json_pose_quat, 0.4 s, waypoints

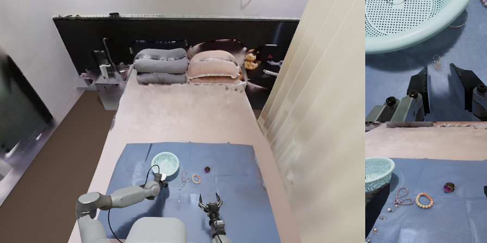R 427 -209 241, 96 14 -24, 14 -99 -2, 100. L 578 89 49, 52 -15 -84, -27 -96 1, 24. Camera -44 -68 1395, 68 3 -73, 4 -100 0
{"right": {"position": [0.427, -0.209, 0.241], "rotation": [0.052, -0.786, -0.046, -0.615], "gripper": 0.100}, "left": {"position": [0.578, 0.089, 0.049], "rotation": [0.042, 0.950, -0.131, 0.279], "gripper": 0.024}}

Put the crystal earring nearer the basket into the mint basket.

{"left": {"position": [0.593, 0.085, 0.010], "rotation": [0.039, 0.951, -0.132, 0.277], "gripper": 0.023}}
